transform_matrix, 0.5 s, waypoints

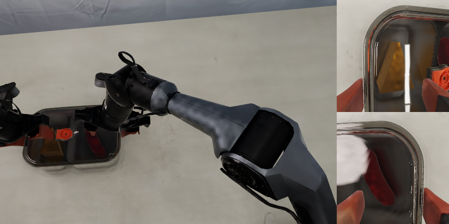R 326 100 74, 8 31 -95, -4 -95 -31, 61. L 328 269 74, 10 -33 -94, -2 -95 33, 60. Camera -12 -3 729, 49 -6 -87, -12 -99 0
right matrix: 0.996 -0.045 0.081 0.326 -0.067 -0.949 0.309 0.100 0.063 -0.314 -0.948 0.074; gripper: 0.061
left matrix: 0.995 -0.019 0.098 0.328 0.014 -0.945 -0.326 0.269 0.099 0.326 -0.940 0.074; gripper: 0.060

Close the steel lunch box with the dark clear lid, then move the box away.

right matrix: 0.996 -0.028 0.080 0.321 -0.053 -0.944 0.327 0.112 0.066 -0.330 -0.942 0.054; gripper: 0.060
left matrix: 0.997 -0.022 0.072 0.322 0.003 -0.942 -0.336 0.260 0.075 0.335 -0.939 0.063
